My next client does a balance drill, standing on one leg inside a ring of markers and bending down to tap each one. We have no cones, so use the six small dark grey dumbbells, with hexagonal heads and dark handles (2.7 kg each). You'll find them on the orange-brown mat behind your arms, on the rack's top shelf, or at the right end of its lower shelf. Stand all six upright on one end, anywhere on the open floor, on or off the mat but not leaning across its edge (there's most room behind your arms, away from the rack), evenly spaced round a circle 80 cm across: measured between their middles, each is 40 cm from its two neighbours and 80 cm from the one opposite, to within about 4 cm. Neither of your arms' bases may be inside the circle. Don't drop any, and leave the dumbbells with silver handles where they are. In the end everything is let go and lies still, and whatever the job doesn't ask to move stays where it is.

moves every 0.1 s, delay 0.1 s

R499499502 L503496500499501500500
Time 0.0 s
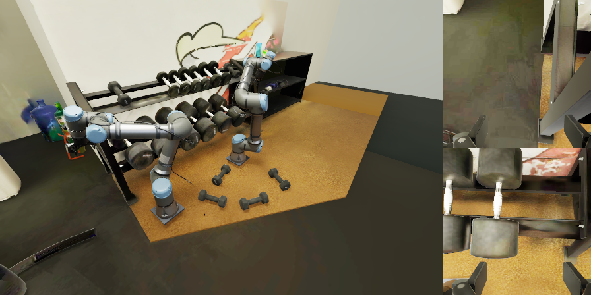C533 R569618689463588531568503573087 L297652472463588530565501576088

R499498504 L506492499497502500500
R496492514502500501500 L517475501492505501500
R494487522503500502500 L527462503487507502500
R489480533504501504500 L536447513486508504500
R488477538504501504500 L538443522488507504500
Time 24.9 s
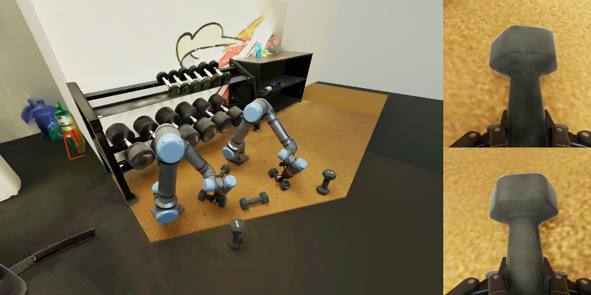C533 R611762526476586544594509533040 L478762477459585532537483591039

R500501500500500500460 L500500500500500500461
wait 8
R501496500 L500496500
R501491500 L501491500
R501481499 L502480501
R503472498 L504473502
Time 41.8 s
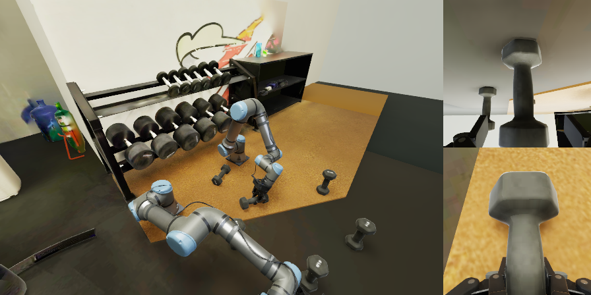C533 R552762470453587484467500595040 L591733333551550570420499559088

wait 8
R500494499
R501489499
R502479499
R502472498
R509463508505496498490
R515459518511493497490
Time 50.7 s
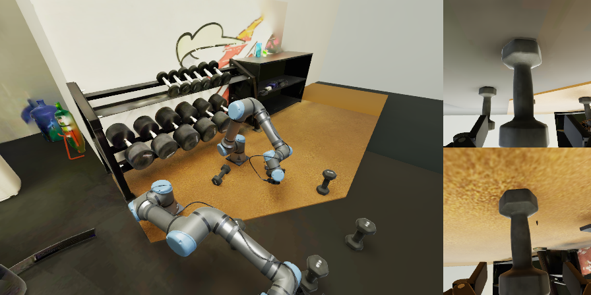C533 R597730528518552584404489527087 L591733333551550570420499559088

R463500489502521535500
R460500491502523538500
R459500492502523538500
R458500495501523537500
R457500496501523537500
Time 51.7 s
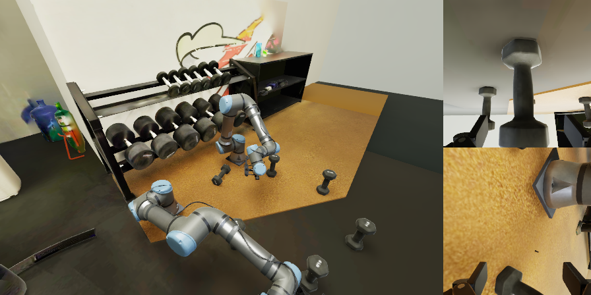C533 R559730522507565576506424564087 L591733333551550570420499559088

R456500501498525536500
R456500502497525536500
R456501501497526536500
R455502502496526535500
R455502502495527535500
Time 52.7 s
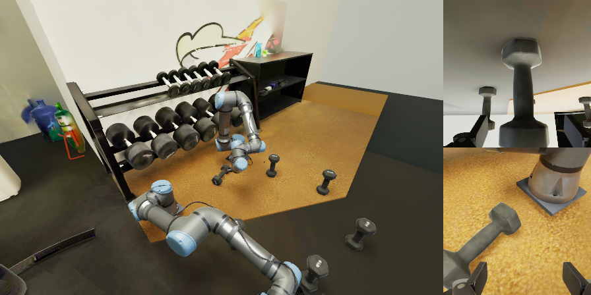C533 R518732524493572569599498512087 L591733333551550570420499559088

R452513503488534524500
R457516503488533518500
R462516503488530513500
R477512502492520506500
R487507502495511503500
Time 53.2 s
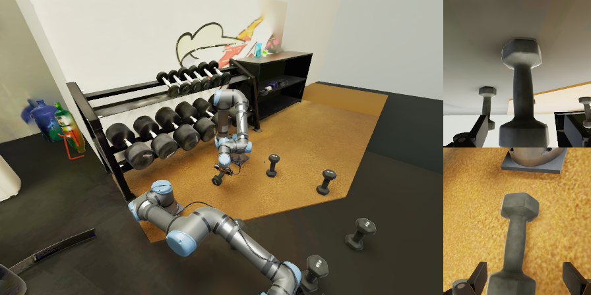C533 R498739525501582557589526461087 L591733333551550570420499559088

R497503500498504501500
R498502501
hold
hold
hold
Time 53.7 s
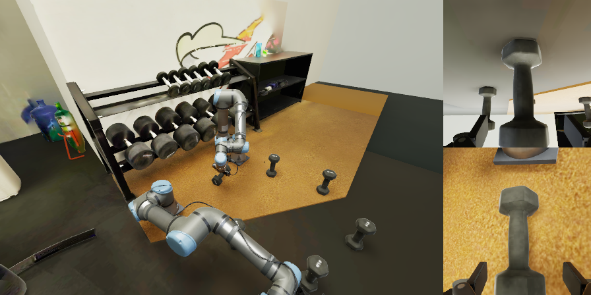C533 R496740525504584554585526454087 L591733333551550570420499559088

hold
R499508506
R498517513
R497529522500500500493
R497536526500500500493
R498538527500500500481
R500536524500500500488
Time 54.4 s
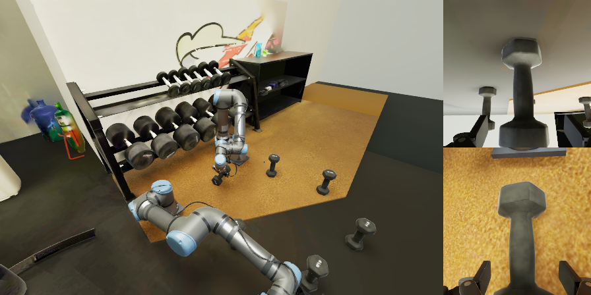C533 R495751533504584554585526454080 L591733333551550570420499559088

R501527518500500500477
R501521513500500500488
R501512507500500500478
R500508505501500500490
R500503502501500500460
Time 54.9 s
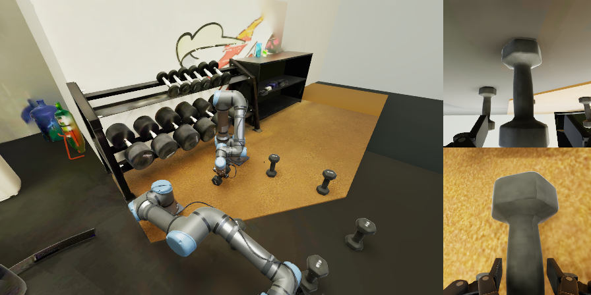C533 R495761540504584554585526454051 L591733333551550570420499559088

R500502501500500500460
R500500500500500500460
R500500500500500500461
R500499500500500500461
R500499500500500500461
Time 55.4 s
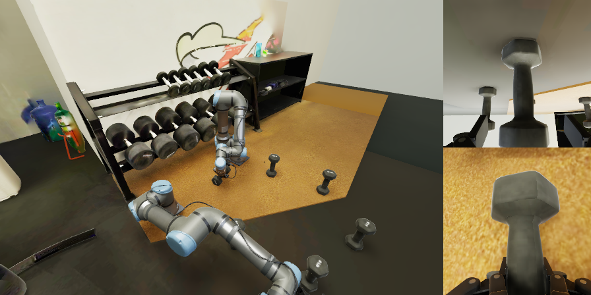C533 R495761540504584554585526454038 L591733333551550570420499559088

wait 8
R500495500
R500490500
R500481499
R500475497500500501490
R503468493503499507490
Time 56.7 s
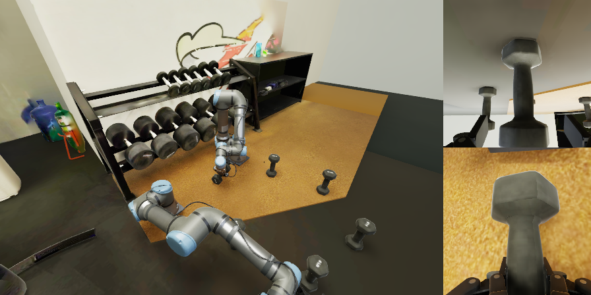C533 R495757540504584554585526454038 L591733333551550570420499559088

R506464490506497513490
R512465480506497525490
R514468475504498534490
R516472467496503539490
R514474467490506539490
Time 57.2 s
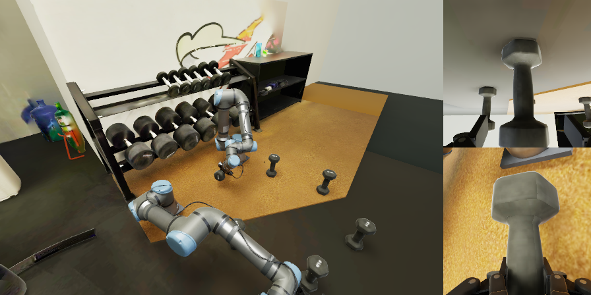C533 R500742533475576560572556459038 L591733333551550570420499559088

R513476466482509536490
R513476466478510534490
R511477467474511531490
R511477467471511530490
R511480469469511528490
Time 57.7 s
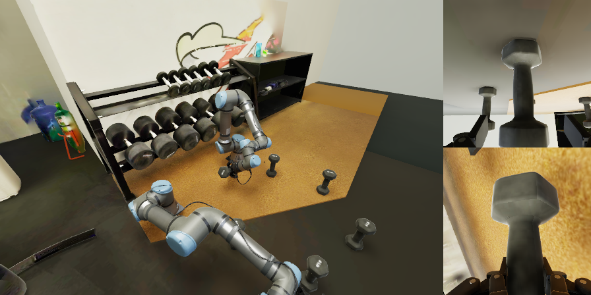C533 R505732518442569544526567430038 L591733333551550570420499559088

R511481469467510527490
R511487469466508525490
R511492469465507523490
R510510474467505519490
R509523478470504516490
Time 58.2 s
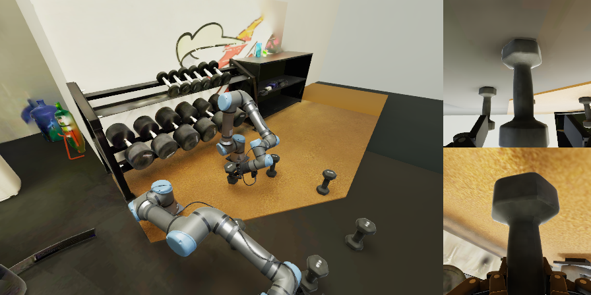C533 R510726504421558520494525403038 L591733333551550570420499559088

R505532487481502511490
R503531491489501506490
R499525498497500502490
R500518499
R499508500
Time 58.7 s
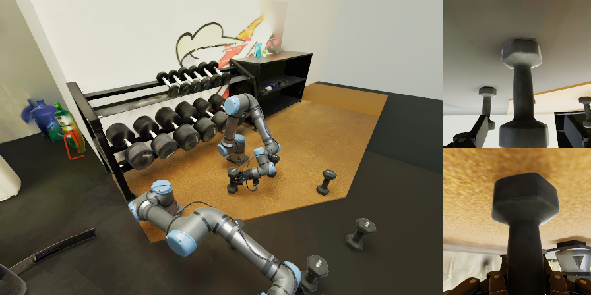C533 R512739499414551510489500401038 L591733333551550570420499559088

R500503500
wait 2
R500500499
R500501499
R499502499
R499502499
R499502499
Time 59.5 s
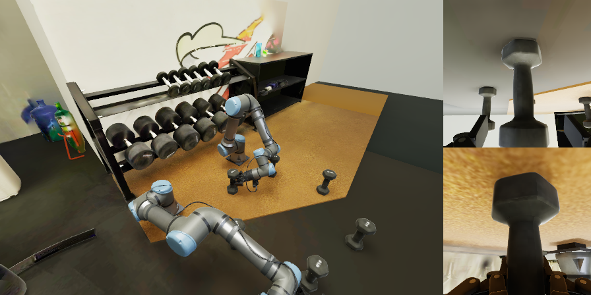C533 R512741499414551510489500401038 L591733333551550570420499559088

R500502499
hold
R499502499
R499502499
R499502499
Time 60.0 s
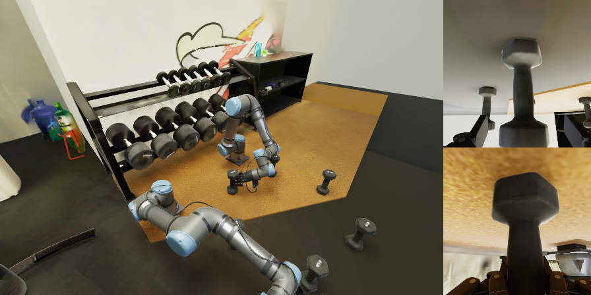C533 R512742499414551510489500401038 L591733333551550570420499559088

R499502500
R499502500500500501490
R499503499
R500502499
R500502498
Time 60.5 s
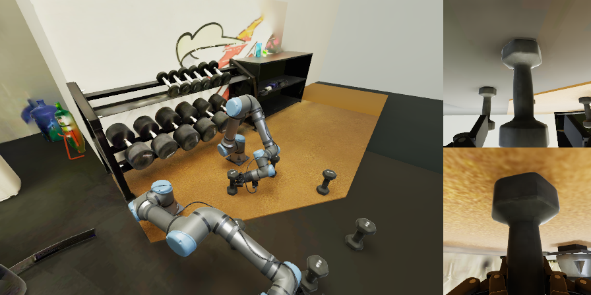C533 R512743500414550510489500401038 L591733333551550570420499559088

R500502499
R500503499
R500500500
R500500500
hold
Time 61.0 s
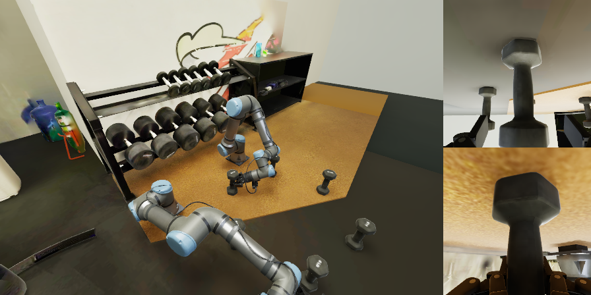C533 R512743500414550510489500401038 L591733333551550570420499559088

hold
hold
hold
R500500499500500500527
R500500499500500500527
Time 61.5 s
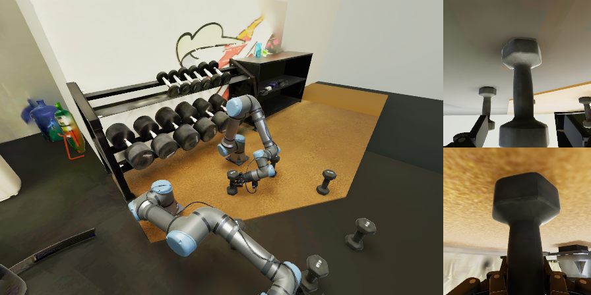C533 R512743500414550510488500401038 L591733333551550570420499559088

R500500499500500500527
R500500499500500500520
R500500499500500500508
hold
hold
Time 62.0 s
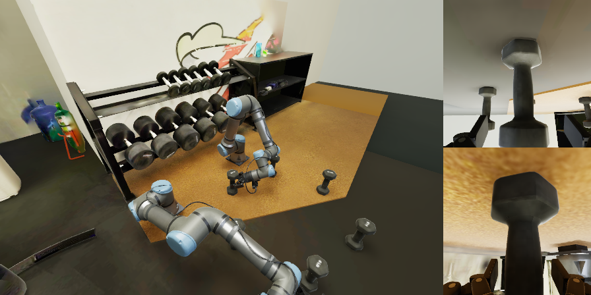C533 R512743500414550510489500401065 L591733333551550570420499559088

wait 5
R506496500500500500513
R513492499500500500513
R529483497500500500520
R540477496500500500509
R547473495500500500508
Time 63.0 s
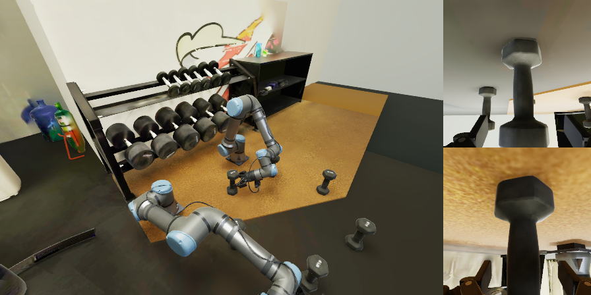C533 R518740499414550510488500401083 L591733333551550570420499559088

R546473495
R536479496
R526486498
R511494500
R505497500
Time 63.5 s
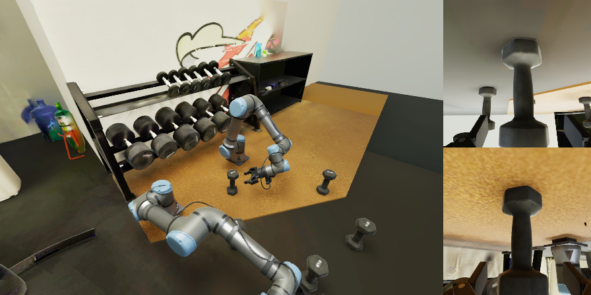C533 R535730497414550510488500401087 L591733333551550570420499559088

hold
hold
hold
hold
hold
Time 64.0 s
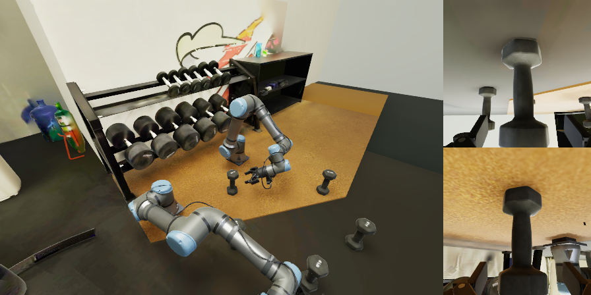C533 R535730497414550510488501401087 L591733333551550570420499559088

hold
hold
hold
hold
hold
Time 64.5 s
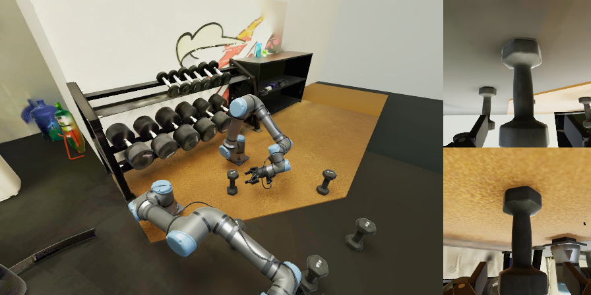C533 R536730497414550510488500401087 L591733333551550570420499559088

hold
hold
hold
hold
hold
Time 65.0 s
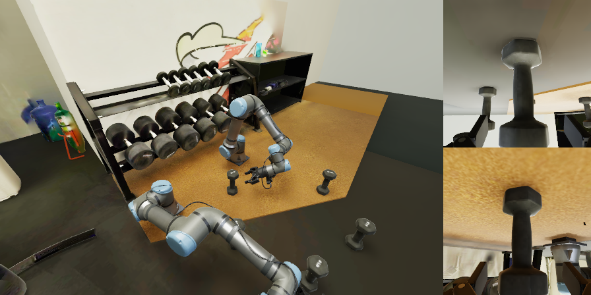C533 R536730497414550510488500401087 L591733333551550570420499559088

done
